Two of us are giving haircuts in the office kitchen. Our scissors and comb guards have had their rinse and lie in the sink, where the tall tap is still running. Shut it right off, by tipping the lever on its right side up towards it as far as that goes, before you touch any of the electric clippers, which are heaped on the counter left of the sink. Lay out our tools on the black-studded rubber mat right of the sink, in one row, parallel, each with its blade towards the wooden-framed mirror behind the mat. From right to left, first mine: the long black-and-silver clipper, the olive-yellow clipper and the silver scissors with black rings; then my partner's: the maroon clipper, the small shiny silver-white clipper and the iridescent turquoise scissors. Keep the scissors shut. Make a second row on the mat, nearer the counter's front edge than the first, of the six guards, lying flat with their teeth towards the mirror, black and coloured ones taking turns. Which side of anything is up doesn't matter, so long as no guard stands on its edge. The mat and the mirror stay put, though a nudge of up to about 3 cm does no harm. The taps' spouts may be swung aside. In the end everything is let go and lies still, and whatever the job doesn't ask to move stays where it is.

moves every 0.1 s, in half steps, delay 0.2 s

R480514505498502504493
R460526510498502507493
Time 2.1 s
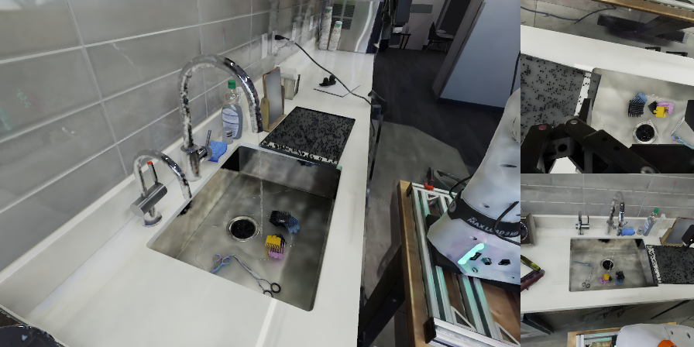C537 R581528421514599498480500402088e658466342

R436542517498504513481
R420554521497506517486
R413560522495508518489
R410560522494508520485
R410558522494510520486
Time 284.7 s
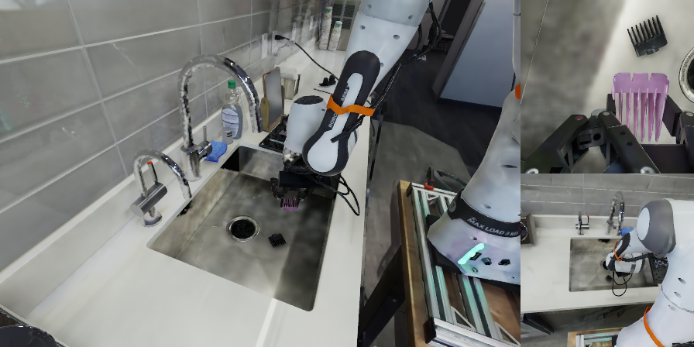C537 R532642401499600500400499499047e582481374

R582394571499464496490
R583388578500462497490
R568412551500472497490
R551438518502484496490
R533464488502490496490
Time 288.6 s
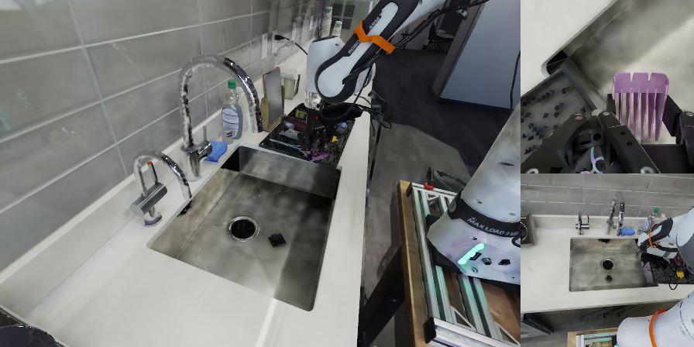C537 R555614431514599494416508446047e606468374

R544496563476448484490
R542502565473448484490
R542504565473448484490
R540512565472450485490
R537518562471454487490
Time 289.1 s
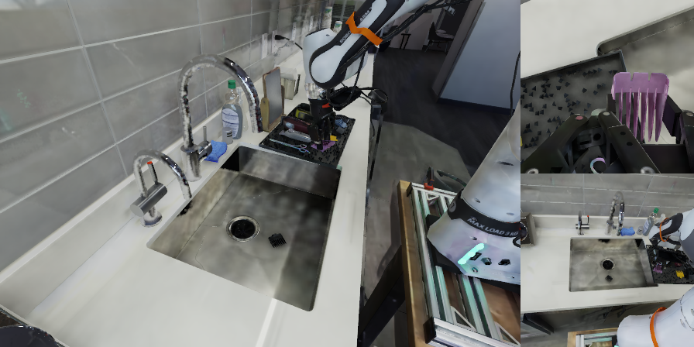C537 R563611441525596489436508424047e604470379

R525516543478466491490
R512530527485478493490
R505536511490488496490
R503538503492492497490
R501536501493494498490
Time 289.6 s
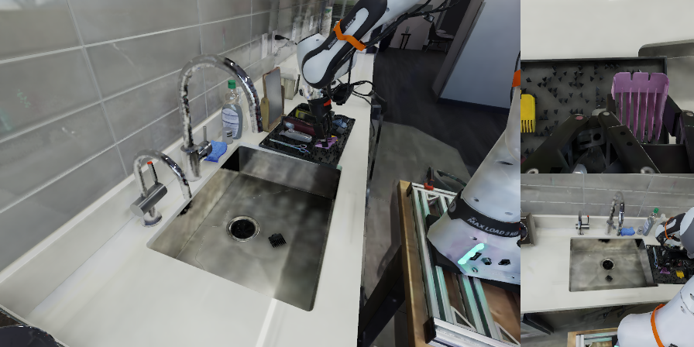C537 R568615450534593485454503411047e600476387

R499526501496494501490
R497520503
R497518503
R497516503
R497512503
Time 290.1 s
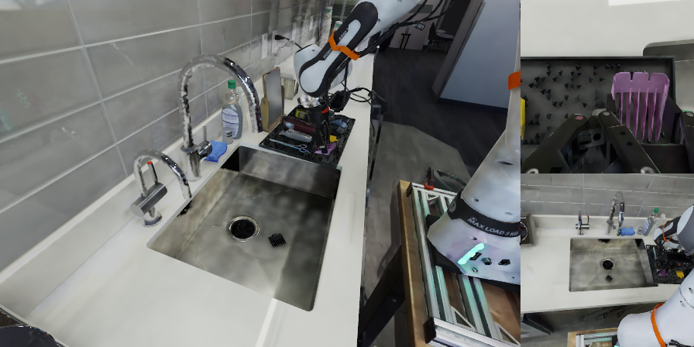C537 R569621450536592483455501411047e597479390

R497514503
R497516503
R497514503
R497510503
R498506504
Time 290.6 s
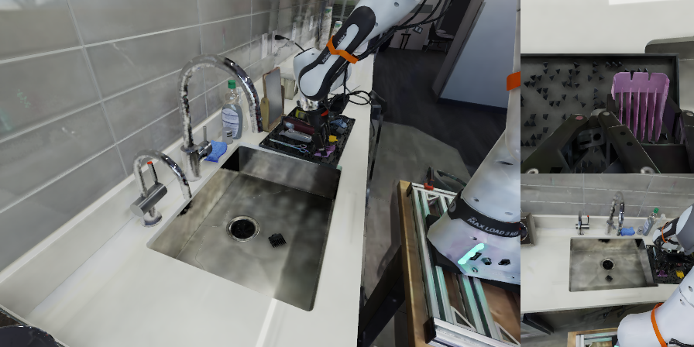C537 R569624450536592483455501411047e596480391

R498504504499498501514
R498504504499498501512
R497504503499498501512
R497502503499498501505
R499500501
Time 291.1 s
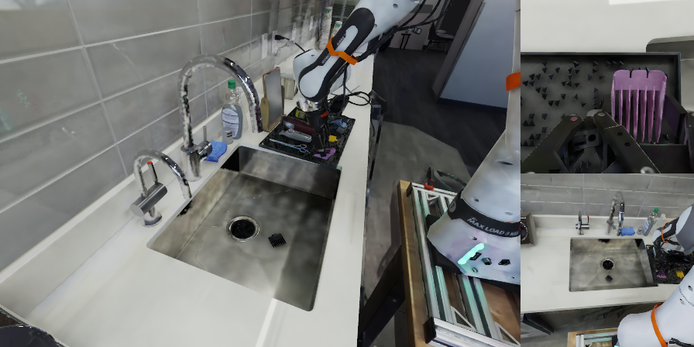C537 R569625450536592483456501410056e596481392

hold
R500496497
R499498496
R499498496
R499498496
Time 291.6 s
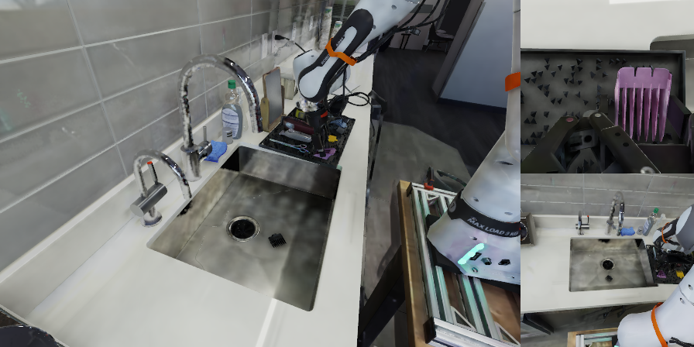C537 R569625451536592483456501410059e596481392

R500498497
R500496497
R503496497
R503496497
R503496497
R500496497
R500496497
R500496497
R500496497
R502498496
R502498496
R502500496
R502500496
R502500496
R493474501
R483448505
R461420488503506503500
R440402466508514506500
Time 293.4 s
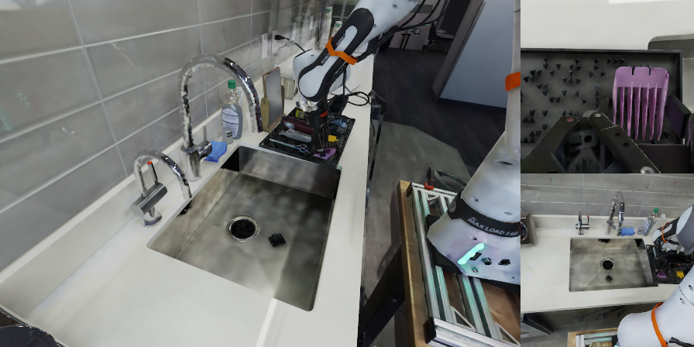C537 R568624450536592483457500410059e596480391

R432420441513522507500
R434444422514526509500
R443470408514528509500
R463488430510522507500
R466512436513526507500
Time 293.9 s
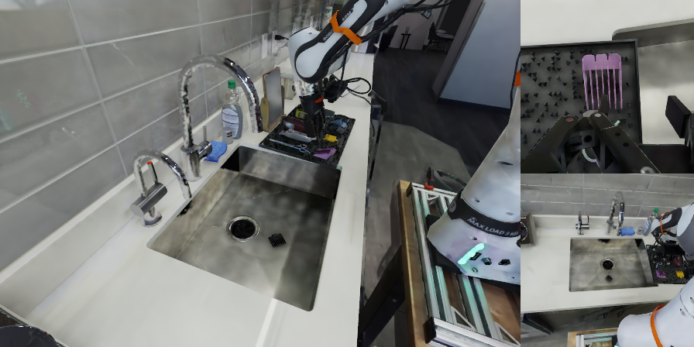C537 R558610443531594485449504414059e600474383

R463528438514530509500
R458540433515534510500
R451546425515536510505
R449548424515536510505
R448548425514536512505
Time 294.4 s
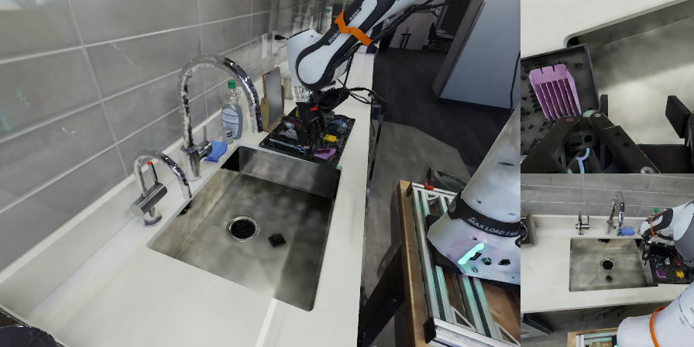C537 R551612430526596488436508424059e601471377

R462534448511528509500
R462536448510526510500
R459540448510526510500
R452548438510528513500
R459542448507522510500
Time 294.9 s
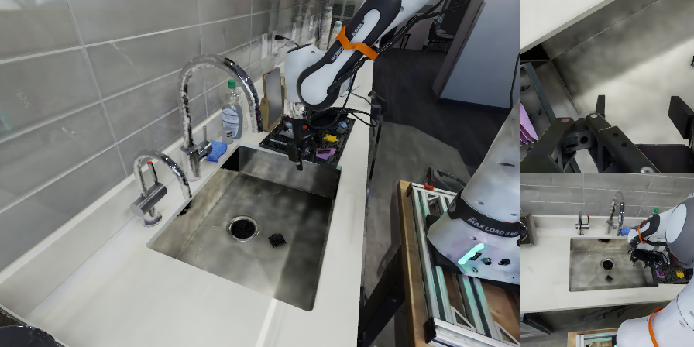C537 R544619418520598491423510437064e598471374

R456548445507520510500
R453552445507518510500
R449560438508520511500
R457552450505516509500
R457556447505514509505
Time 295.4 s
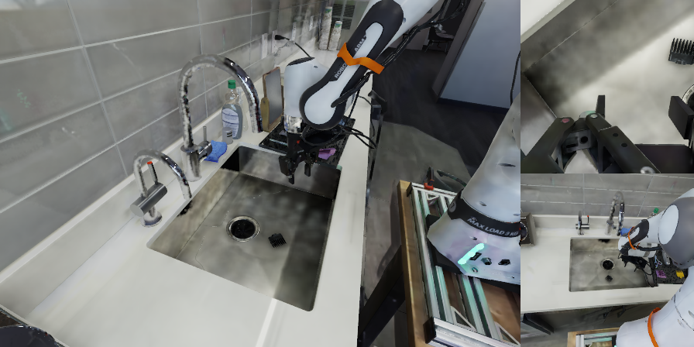C537 R538626407513599494416508446064e595472373

R454558447504514510505
R452560444505512511500
R459554451504510510500
R463550455504510507500
R467546465504508507500
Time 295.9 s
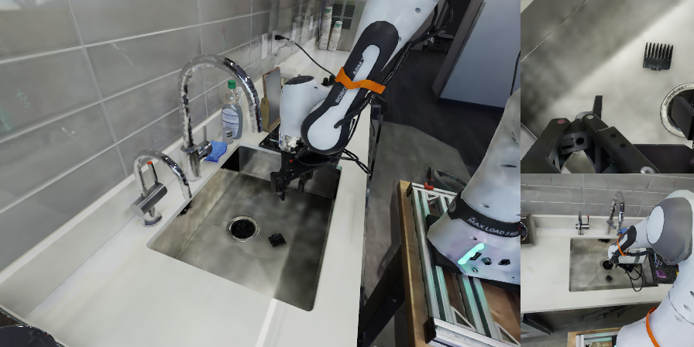C537 R531634396507600497413505452069e588475371

R470542471504508507500
R472538477503508506500
R478534483503506506500
R479530487503506503500
R480528491503506503500
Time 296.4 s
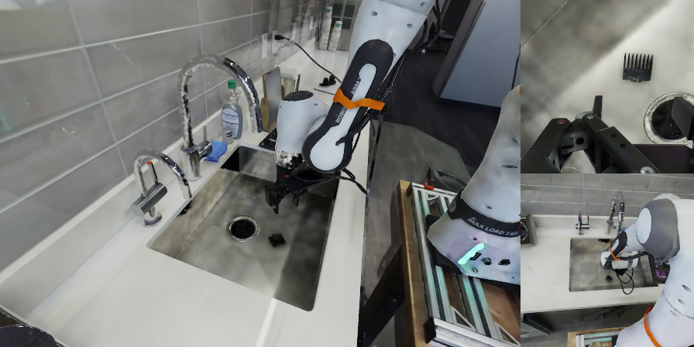C537 R526639389503600498411502454069e583478370

R479526492503506503500
R479526495504506504500
R479526495504506504500
R482524498503504503500
R484522501
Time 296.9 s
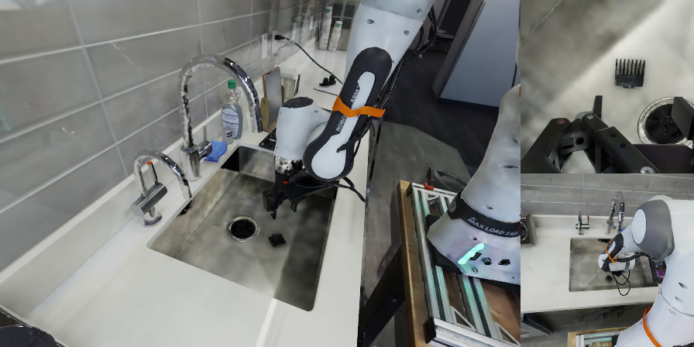C537 R525641385502600499411501455069e581480369

R487518507
R486516508
R486516508
R486516508
R487516507
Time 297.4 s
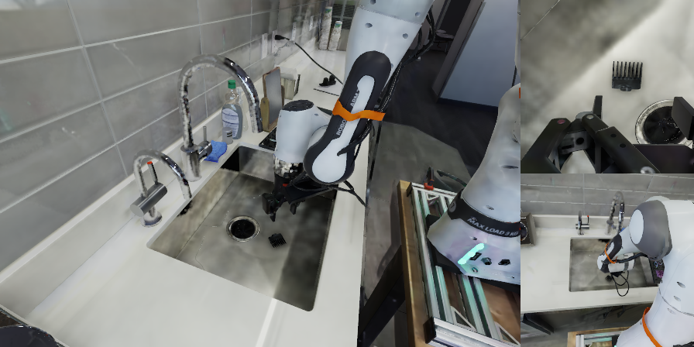C537 R524642384501600499410501456069e579481369

R490512504
R494508503
R497502503
hold
hold
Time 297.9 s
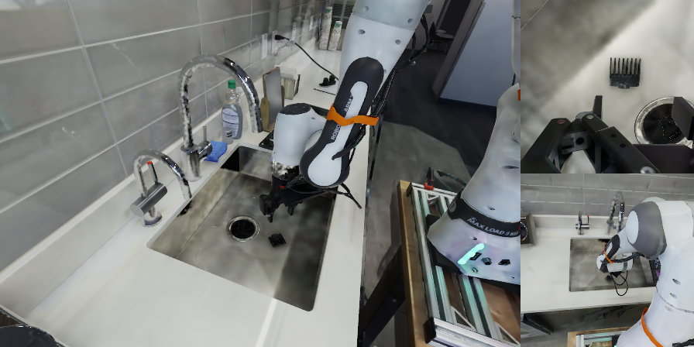C537 R523645385501600500410500457069e577483368

R501496499
R503496497
R503496497
R503496497
R503496497
R503496497
R503496497
R503526497
R503556497
R503558497
R501582499
R496596501
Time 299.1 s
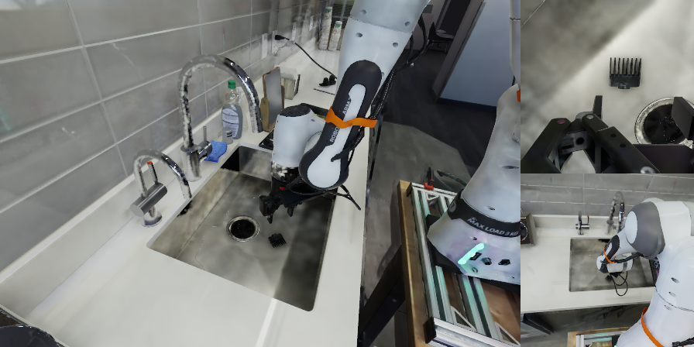C537 R523647385500600500410500457069e576484369

R491588505
R489592505
R489594505
R487586507
R490580507
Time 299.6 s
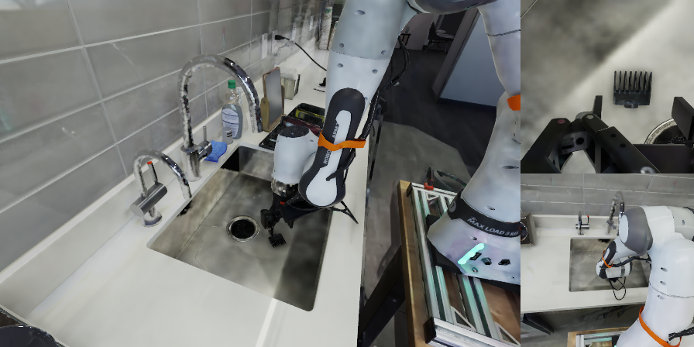C537 R524659384501600499410501457069e568494371

R490566507
R490556507
R491540505
R493528507
R494520506
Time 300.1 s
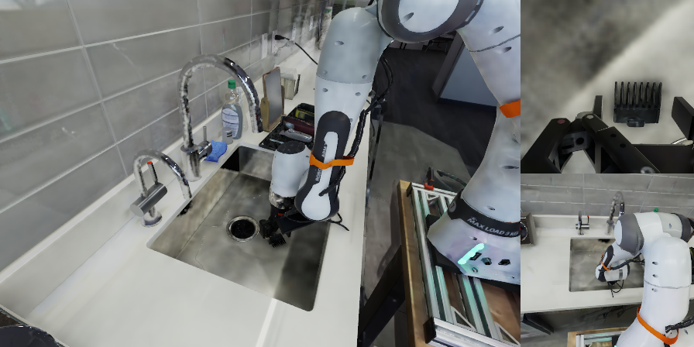C537 R524670385501600499410501457069e562503373

R494514506
R496514504501500501460
R496514504501500501460
R498514504500500500460
R500510503500500500460
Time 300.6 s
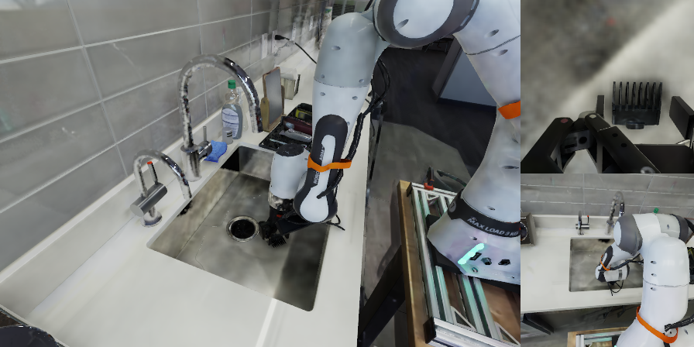C537 R523671385500600500409500458060e561505373

R499506501500500500460
R500506503500500500460
R500506503500498500460
R501506501
R501506501
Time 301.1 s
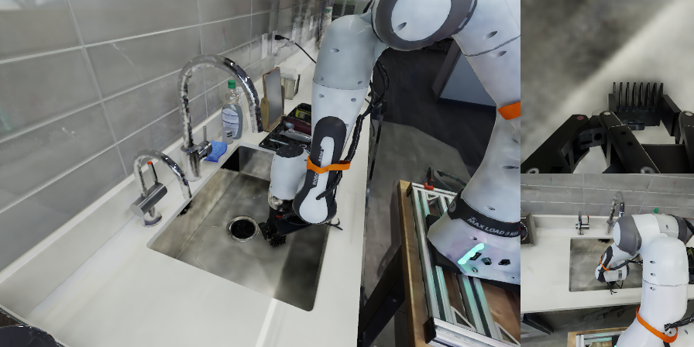C537 R523672385500600500409500458045e562504373

R501506501
R501506501
R501482501
R501458501
R508426514500502500490
R518396524
R540376548500508497490
R565366565499512496490
R582364580496518496490
R574394557496514496490
R578398555494514497490
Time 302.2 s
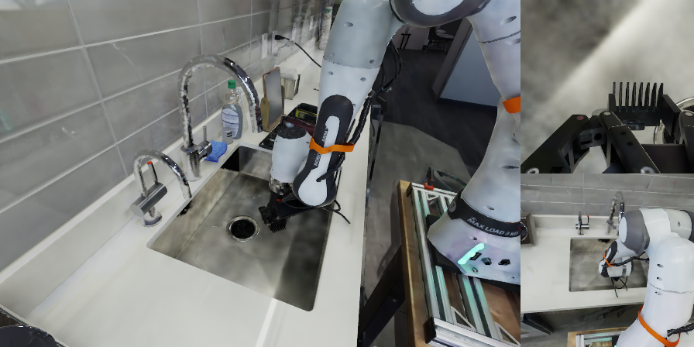C537 R523660394499600502407500463045e568496374

R577398554494520497490
R582392563494526497490
R585384571496536498490
R585380574496542498490
R583382570496546498490
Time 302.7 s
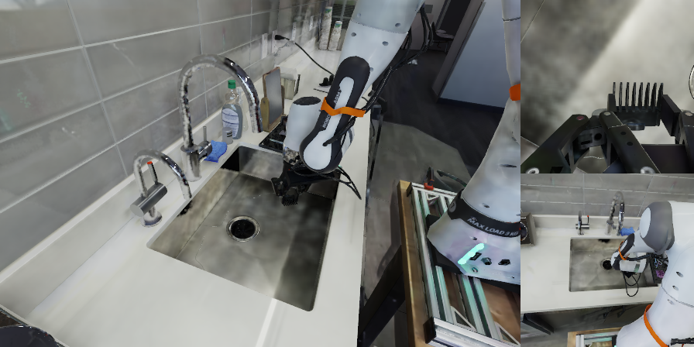C537 R533646409500600501403500477045e581484378

R579388563496548498490
R574396554496548498490
R570402547496548498490
R555428522497534500490
R540450501497522500490
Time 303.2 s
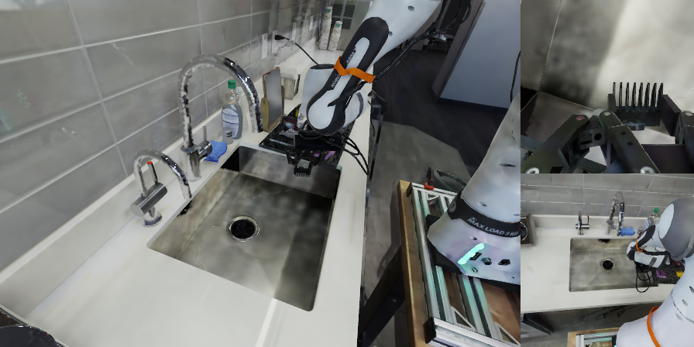C537 R544629427500600502400500505045e594474377

R527470482496510498490
R523480475496506498490
R522482476496504498490
R520482478
R516482482
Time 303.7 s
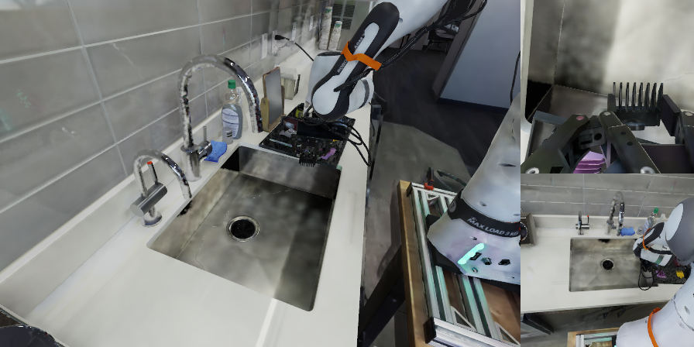C537 R548624431500600501401500516045e599471375

R510482487
R506488494
R504494499
hold
R500504503
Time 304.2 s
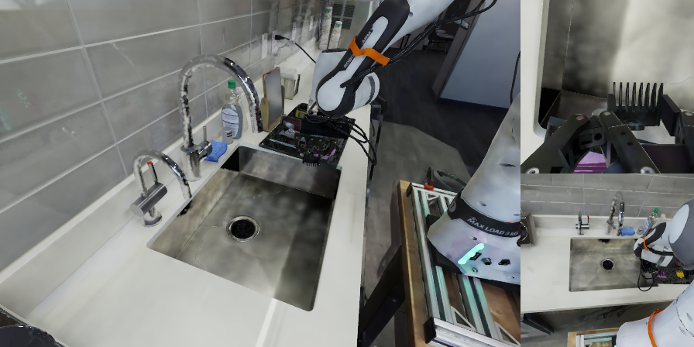C537 R550621428500600500402500517045e602469373

R497506503
R497506503
R497506503
R497506503
R498506504
R498506504
R498506504
R496504504
R494502506
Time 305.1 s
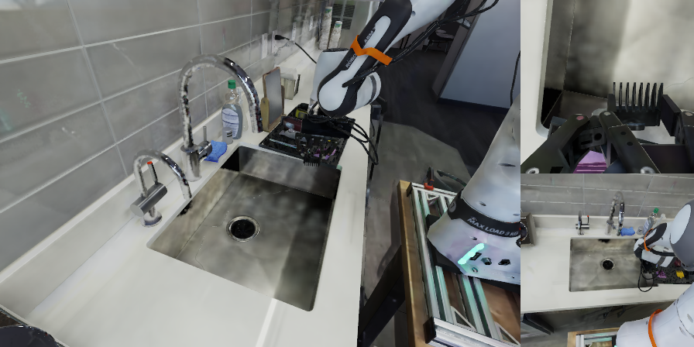C537 R551621428501600500401501517045e602469373

R494500506
R494500506
R497500503
hold
hold
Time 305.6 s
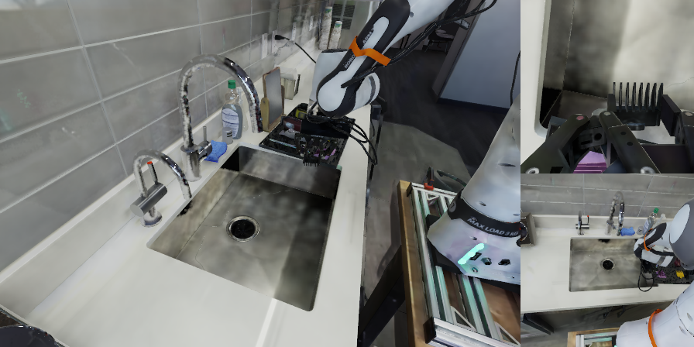C537 R550622428501600500401501517045e602469373

hold
R504494510500514500490
R511488520500526500490
R519480532500540500490
R527474537500548500490
R530470537497554500490
R530466535497556500490
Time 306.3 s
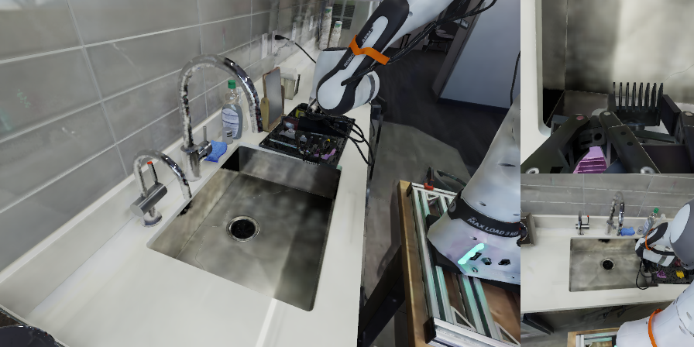C537 R551621432500600501405500530045e602469374

R530464532497556500490
R529464530496558501490
R529466528496558501490
R528468526496558501490
R528472526496558501490
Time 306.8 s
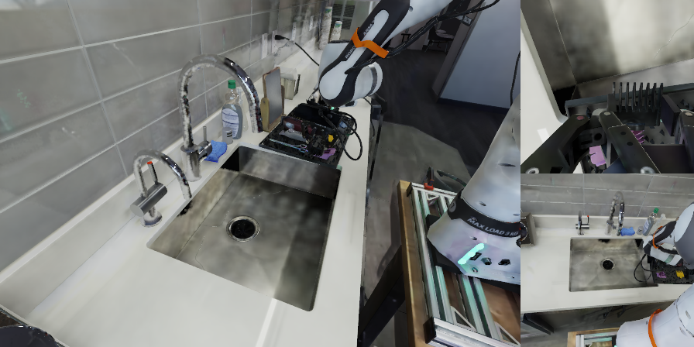C537 R557617441501600502423499564045e604469375

R526476525494558503490
R525480526494558503490
R525482526494558503490
R523486527494558503490
R523490527494558503490
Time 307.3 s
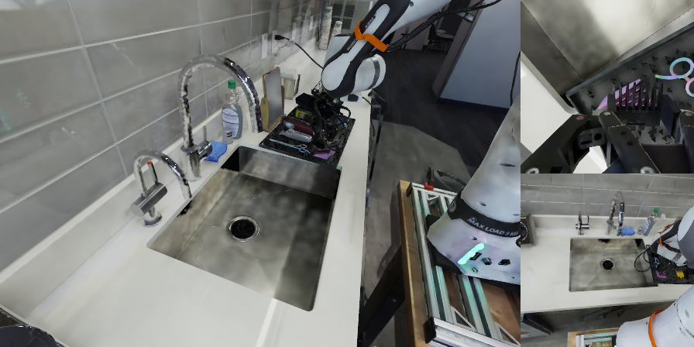C537 R561614448501600502448499585045e605468375

R523494530494558500490
R522498532494558500490
R522500534494558500490
R520502533496558501490
R520502533496558501490
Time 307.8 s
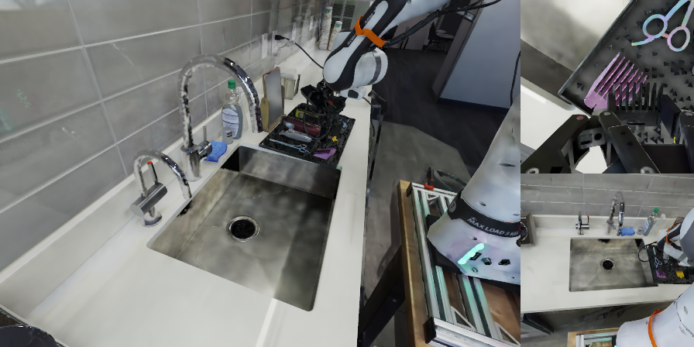C537 R566613455501600502481498598045e606469377

R520500533496558501490
R520500533494556503490
R519498534494556503490
R518508533494556503490
R518516533496554501490
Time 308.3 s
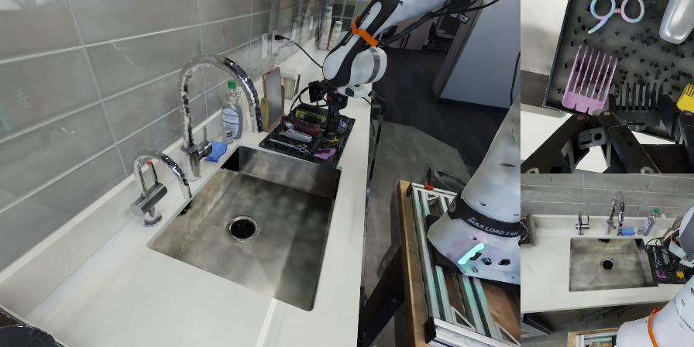C537 R571613462501600502517498598045e604471379

R512534521496538501490
R505544511496524501490
R501546504496512501490
R496542504499508501490
R493530504
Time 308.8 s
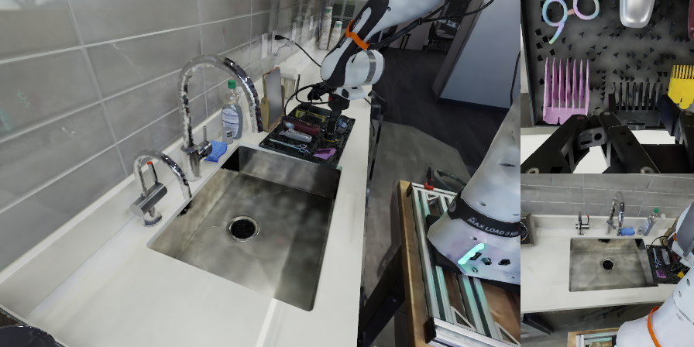C537 R575617467501600500542499591045e600474383

R490522504
R491518503
R491516503
R493512501
R493514501
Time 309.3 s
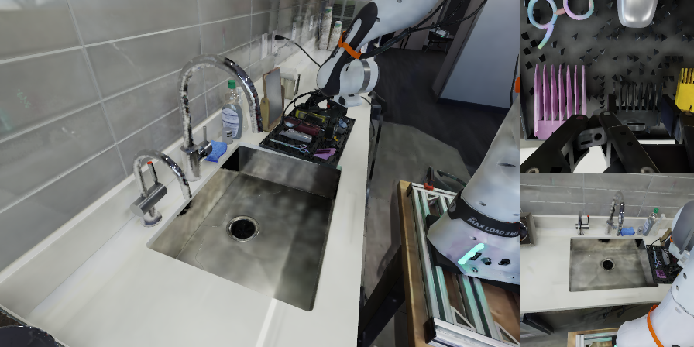C537 R575623467502600500544499590045e596477386

R493514501
R493512501
R494508503
R494504503498496504490
R493500504500496506514
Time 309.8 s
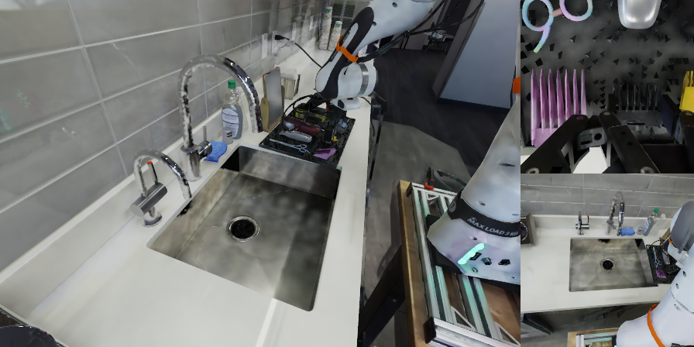C537 R575626467502600500545499589045e595478387

R493500501500496506512
R493498501498498507512
R496498501498498504505
hold
hold
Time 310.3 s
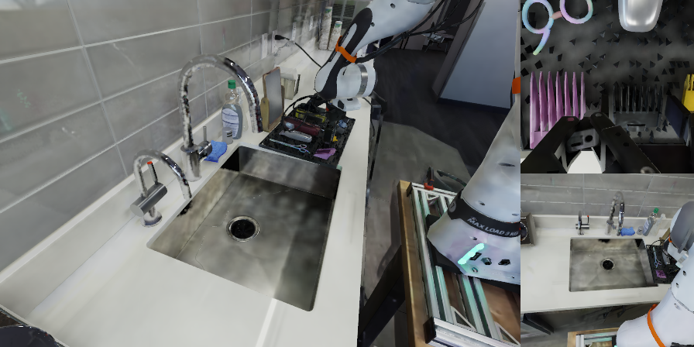C537 R574626467501600500544500590057e595479387

R497500497
R499500496
hold
hold
hold
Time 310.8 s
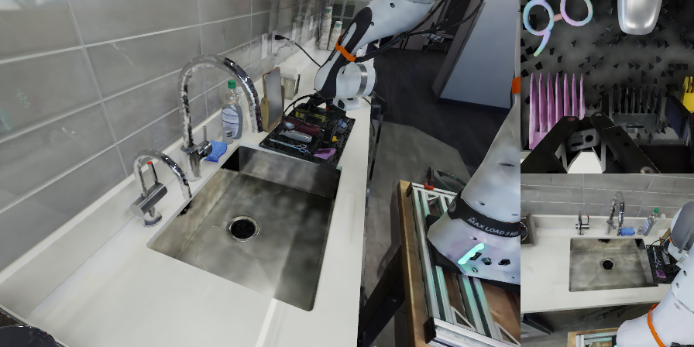C537 R574626467500600500544500590057e595478387

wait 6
R500478500
R500456500
R504422496
R507390487
R515372469
R522366451
R528380437
